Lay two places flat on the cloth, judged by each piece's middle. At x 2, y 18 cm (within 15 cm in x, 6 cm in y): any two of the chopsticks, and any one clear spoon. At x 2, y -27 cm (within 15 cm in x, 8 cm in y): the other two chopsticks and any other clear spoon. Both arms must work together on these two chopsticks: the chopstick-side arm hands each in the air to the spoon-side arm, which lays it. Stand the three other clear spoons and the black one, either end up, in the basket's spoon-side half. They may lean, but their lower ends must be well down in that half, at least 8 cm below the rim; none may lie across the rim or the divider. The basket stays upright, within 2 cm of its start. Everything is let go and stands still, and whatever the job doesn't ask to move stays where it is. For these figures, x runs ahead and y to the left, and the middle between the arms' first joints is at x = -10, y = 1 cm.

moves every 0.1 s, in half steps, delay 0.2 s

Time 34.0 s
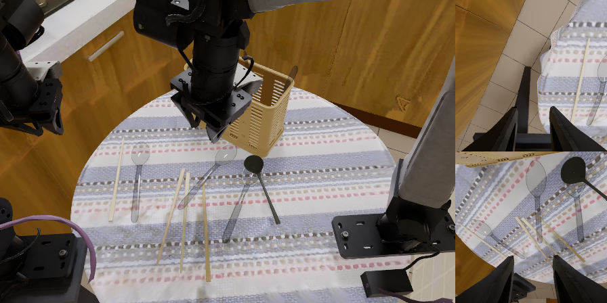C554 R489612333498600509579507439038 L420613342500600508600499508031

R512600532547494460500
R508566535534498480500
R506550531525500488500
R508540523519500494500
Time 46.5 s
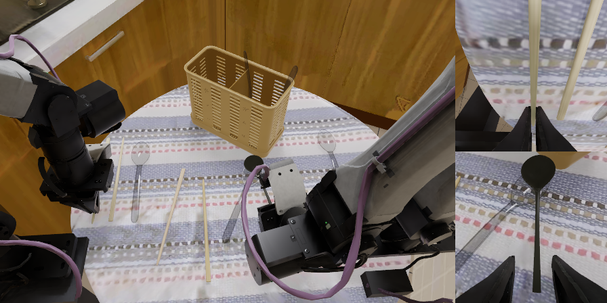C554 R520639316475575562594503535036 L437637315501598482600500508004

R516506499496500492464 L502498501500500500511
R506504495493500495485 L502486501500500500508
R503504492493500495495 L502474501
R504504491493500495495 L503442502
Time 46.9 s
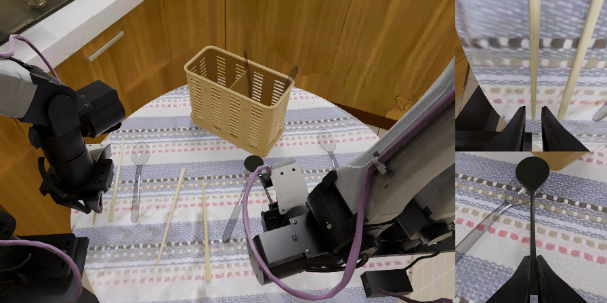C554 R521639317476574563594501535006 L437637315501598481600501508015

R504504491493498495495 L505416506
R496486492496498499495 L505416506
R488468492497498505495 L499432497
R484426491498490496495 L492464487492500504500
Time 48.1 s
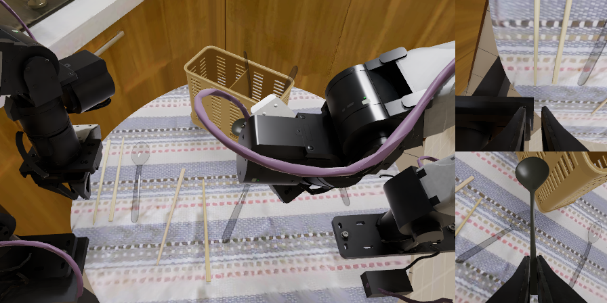C554 R521606326486584552572472564006 L437623315501598481600501508015

R527368555492390424495
R530382565489390429495
R533388572486390432495
R538404589484394438495
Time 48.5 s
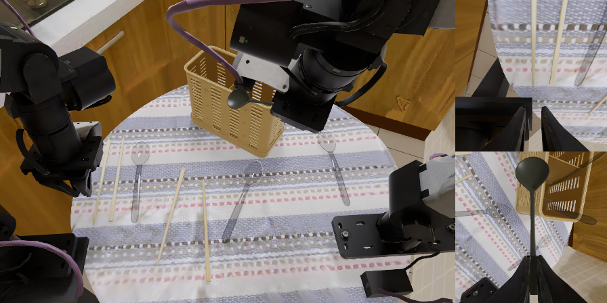C554 R525585337496590543527459587006 L437622315501598482600500508015

R536416603483396444495
R538446614483406454495
R534466616485416463495
R523480589490432476495
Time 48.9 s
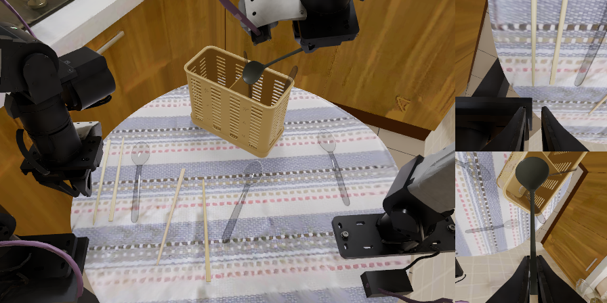C554 R532572356508594534481468593006 L437622315501598482600500508015

R510482566496446485495
R498478535501460496495
R492474519504474501495
R491474513508482503495
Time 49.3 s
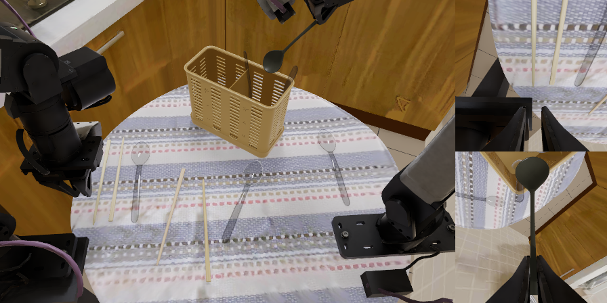C554 R536573367512595528456480588006 L437622315501598482600500508015

R492478512508488503495
R493478510508492503495
R493478510509494504495
R494482508507496505495
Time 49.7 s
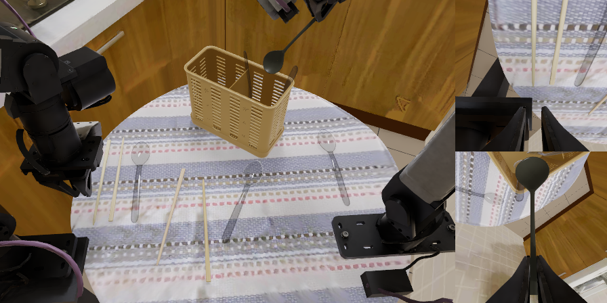C554 R536572368510595528451480585006 L437622315501598482600500508015

R498488506
R499492504
R499494502
hold
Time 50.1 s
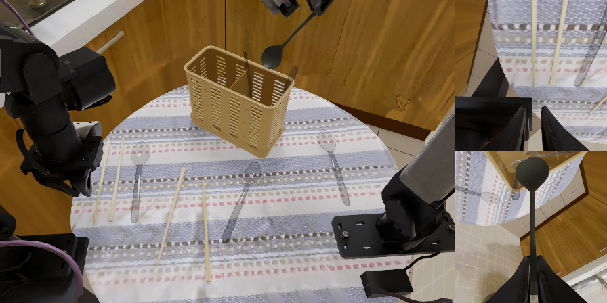C554 R535570369509595530449478583006 L437622315501598482600500508015

hold
R493510500503500495495
R486524500502500490495
R475552497503502478495
R465578495502502465495
R461596497502506458495
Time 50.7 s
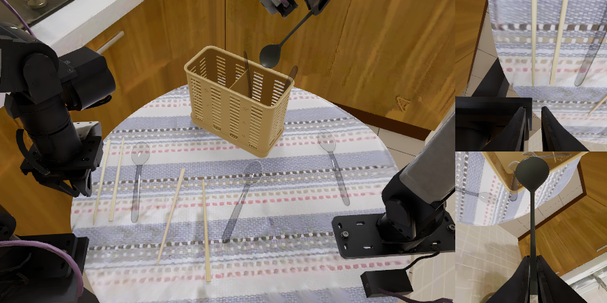C554 R533571368510594532448478582006 L437622315501598482600500508015

R463596504506508456495
R468590504511510456495
R472586502512508458495
R471586499512508455495
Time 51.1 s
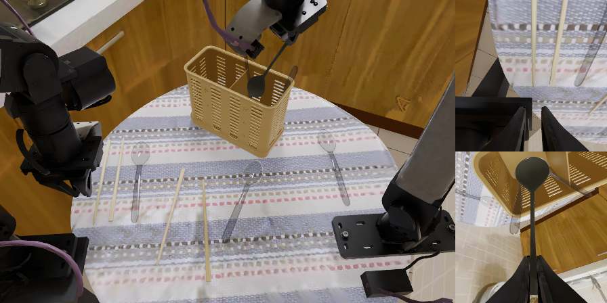C554 R524586367528591531443490581006 L437622315501598482600500508015

R474586499512508455495
R481572499511506459495
R487550501511506466495
R498518503510504478495
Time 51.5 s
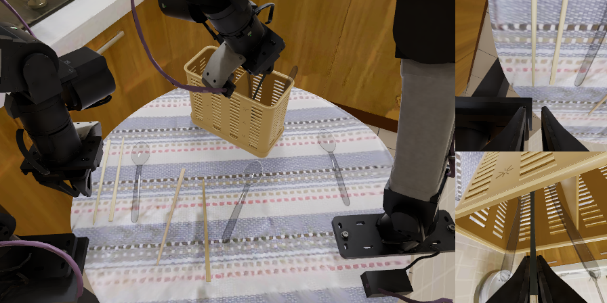C554 R517601366546583532442501582006 L437622315501598482600500508015

R508500503510502485495
R516494499506502487521
R517496497504500488521
R508480491506500492515
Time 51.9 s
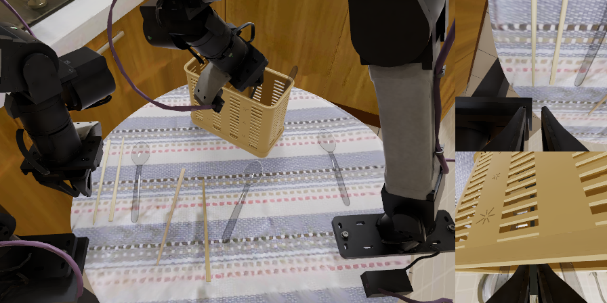C554 R515604367549580534444500583011 L437622316501598482600500508015

R501464488511500495500
R481438460514496507516
R465418434516492519516
R470452392504482519508
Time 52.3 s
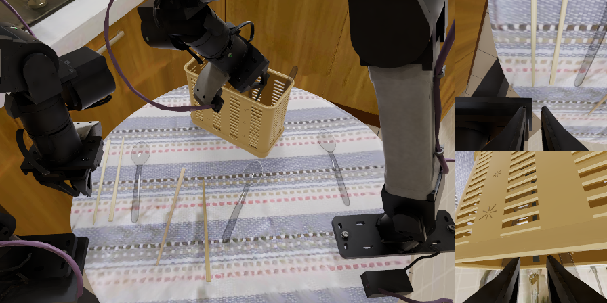C554 R514602365549579536444497583033 L438622316501598482600500508015

R482496364489476516500
R499550346474472509500
R496582344467468506500
R484598350466464510500
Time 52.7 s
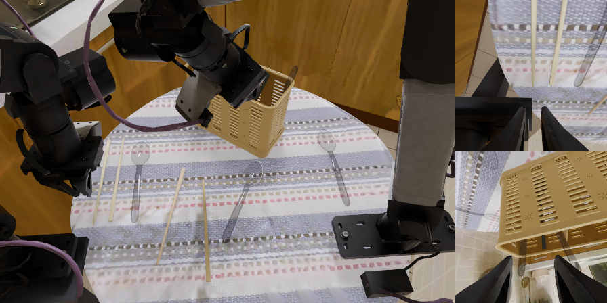C554 R509597346536583542432493573041 L438622316501598482600500508015

R477602355464460517500
R470610367462452520500
R465618378460446523500
R465614407467454523500
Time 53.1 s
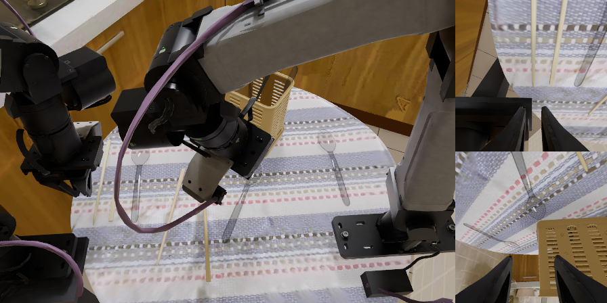C554 R508614323527590534418503557041 L438622316501598482600500508015

R463606431474464521500
R465584459483478517500
R475574476489486512500
R487562486494492505500
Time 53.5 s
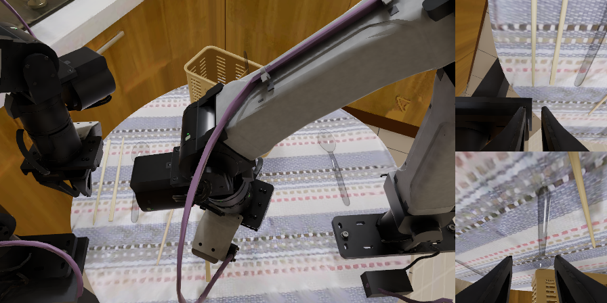C554 R504629312513596526408502539041 L437622316501598482600500508015

R497550491496494502500
R500540490494496501500
R504536491496496499500
R508530491495496497500
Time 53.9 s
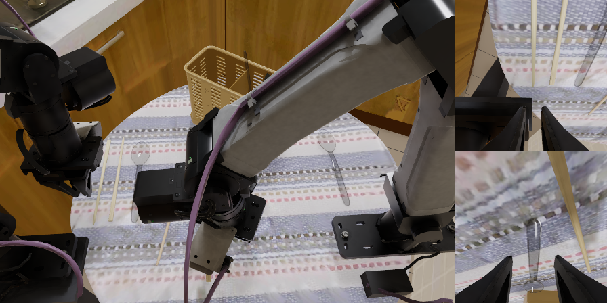C554 R502636311509596525407499537041 L437622316501598482600500508015

R513524492496496495500
R513518492496496495500
R517516493497498493500
R517516493497498493500
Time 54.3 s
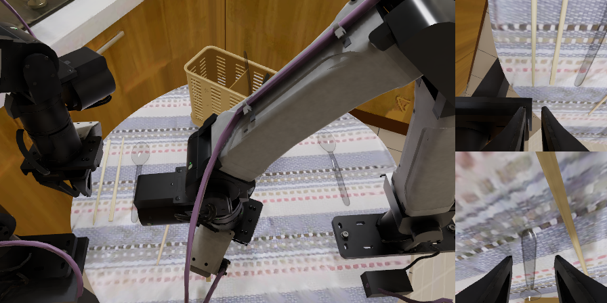C554 R501638311507597525407498537041 L437622316501598482600500508015

R517516493497498493500
R516512494497498493500
R509508494
R508506496
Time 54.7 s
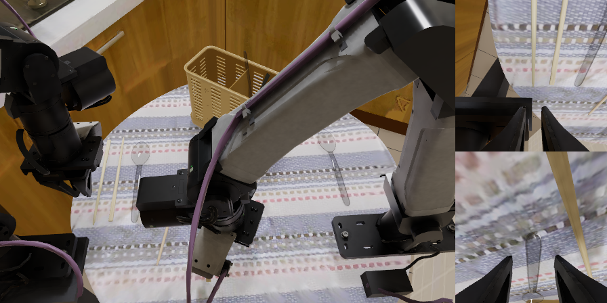C554 R502639311509597524407499536041 L437622316501598482600500508015

R508506496
R508506496
R508504496499500497460
R508504496499500497460
R504498498498500499481
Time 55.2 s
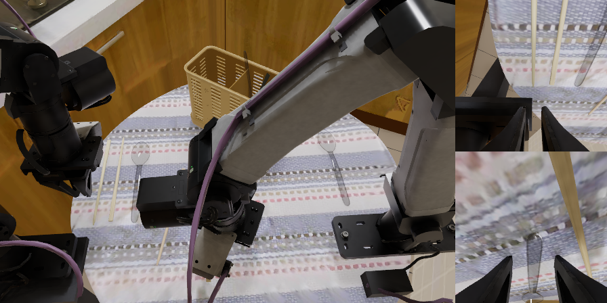C554 R502639310509597524407500535019 L437622316501598482600500508015

R503498499498502499490
R503498499498502499490
R503498499498502499490
R498478499499502502490
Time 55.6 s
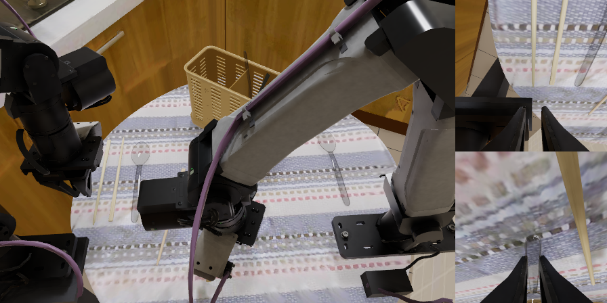C554 R502639310509596525406500535011 L437622316501598482600500508015

R493458495
R491408489501512513490
R481358485506524526490
R478310490514548554490
R487292498518568569490
R506294512517584577490 L515502493508502498522
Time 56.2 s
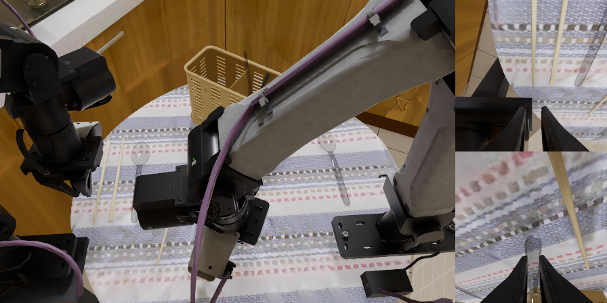C554 R501625306502597524409492541011 L437622316501598482600500508015

R513296524513594582490 L530504489517506497522
R514306546506598589490 L566506475541510494511
R513310565500598598490 L595506471562512492500
R517328599493596605490 L627508464583510489500
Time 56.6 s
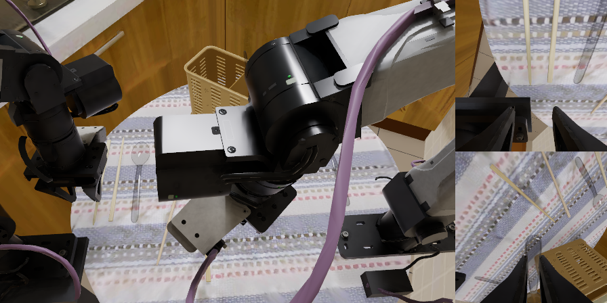C554 R502596305476592531439461569011 L441624312499599488600501500036

R518338622487594610490 L647510470595502486500
R518358653482588614490 L634526486590492482500
R517380668477578613490 L625532502580486475500
R511398671474560611490 L591530519553482469500
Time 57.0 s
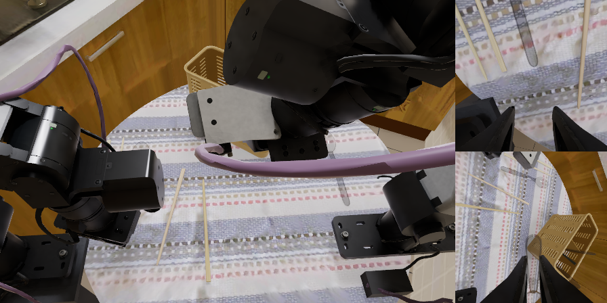C554 R507575321452577542498451587011 L458629300497596527597509477036

R498400664476544612490 L566526521533484470500
R487394652480526613490 L542520520517488475500
R479388639486514612490 L524522514511492484500
R473390603494502596490 L515520510507496490500
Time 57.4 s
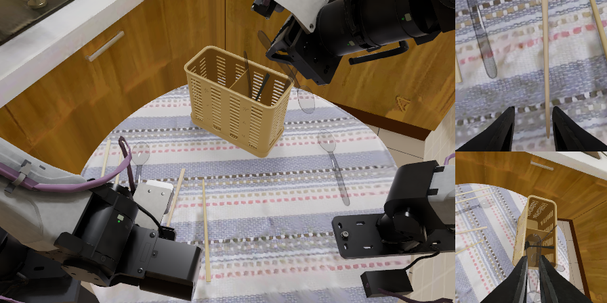C554 R516571351443561555554478581011 L468636302504589546599504485036

R471394570502494577490 L512518508507498493500
R471404531511490554490 L510510507506498495500
R479410512517492539490 L505506506
R488424504518496527490 L501506506
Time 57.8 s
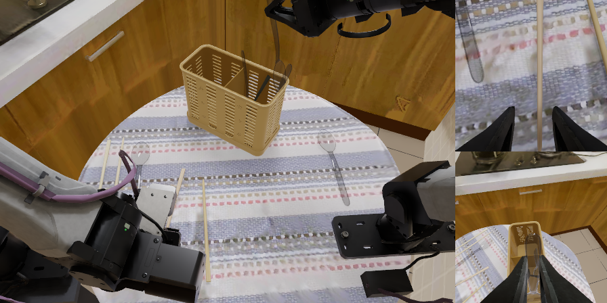C554 R514567366428545552561507579011 L469638302507588548599500486036

R497438505516500519490 L499506504
R500444507516504516490 L498506503
R503448509517504514490 L499506502
R504452508515504513490 L497506501
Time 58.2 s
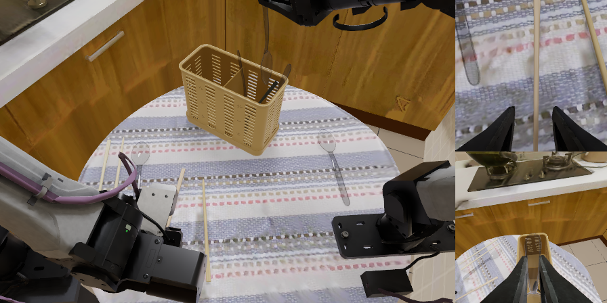C554 R512564365423540550558510581011 L470638303507587549599499486036

R504460505513504509490 L497506501
R502476504508502506490 L497506501
R502490504 L498506499
R501496503 L497506498
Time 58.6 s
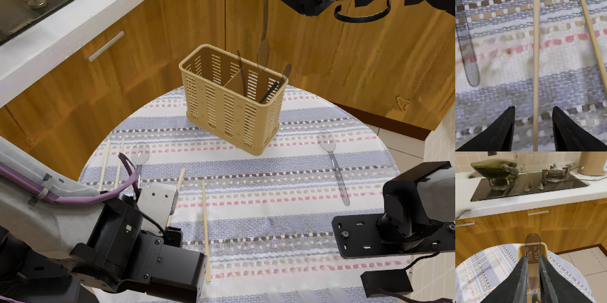C554 R512558365422532553558508581011 L470638303507587550599499486036

L497506498
L497506498
L497506498
R501516498 L497504498499500502464
R501532498 L497504498499500502464
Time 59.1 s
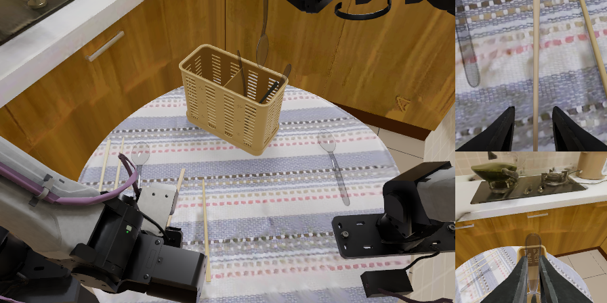C554 R512557366422531554558507581011 L470638303507586550599499486036

R501564496 L497504498496500502486
R502588494 L499504497
R502596494 L499484497497500501500
R501590496 L499466497
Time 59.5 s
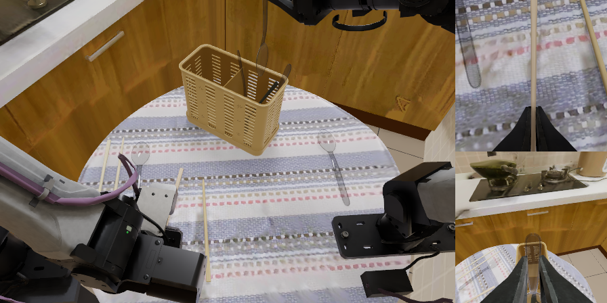C554 R512566365422533553558508581011 L470638303507586550599500486004

R499580497506502502490 L532436488496516502498
R498576496508502503490 L570408480492534502498
R497576498509502504490 L620412478489562502498
R497578498509502504490 L640430480488582506498
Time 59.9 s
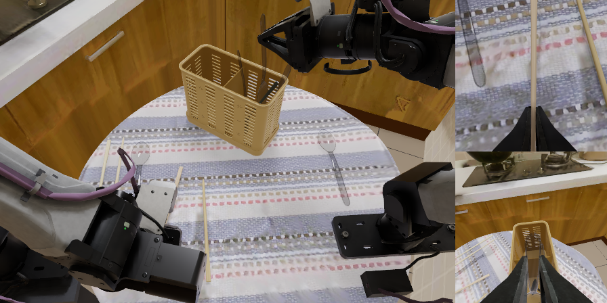C554 R513583363423535553559510580011 L474633302509587549598499482004

R496564499508502503490 L630456517493598510498
R494546501508502503490 L625470548497608508498
R494514505509500504490 L607478581503610502498
R495500507509500504490 L604476596507612493498
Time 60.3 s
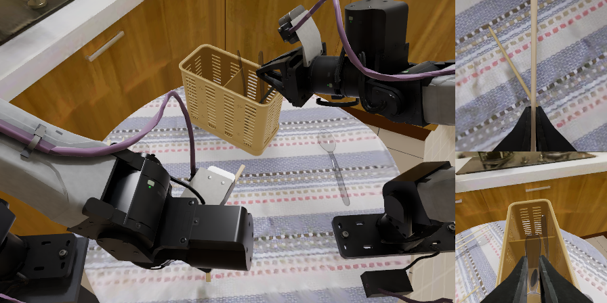C554 R513597362423536553559509580011 L492625305523590537585500448004

R498498503506500502516 L593474577507596486498
R500506500503500499516 L582470554509580484498
R512500489500500500513 L568468521507558483498
R525490481 L558466501506540485498
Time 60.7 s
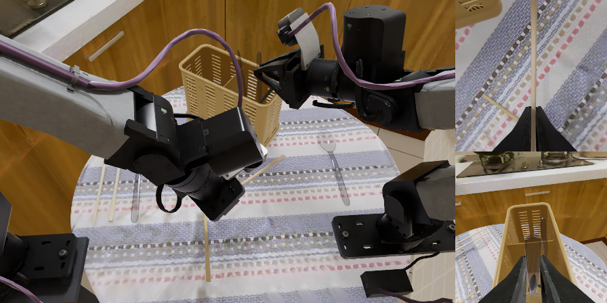C554 R512595363422531554559507581025 L500626322532591526559501420004

R547478460481504499510 L546468497503524485498
R565476441462506498510 L539470500503514485498
R558508438426516498506 L537472503503510485498
R542544439395522500500 L534472504502506487498
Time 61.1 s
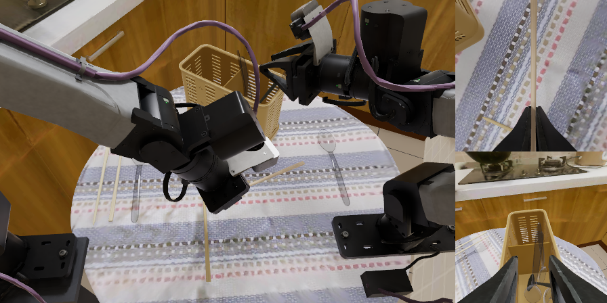C554 R519588360423529557562509578035 L503626321537590521547501412004

R529588440371532500500 L528474505502504490498
R532604437362544499500 L521480505501502491498
R536594437367556498500 L508492503
R540576442375566494500
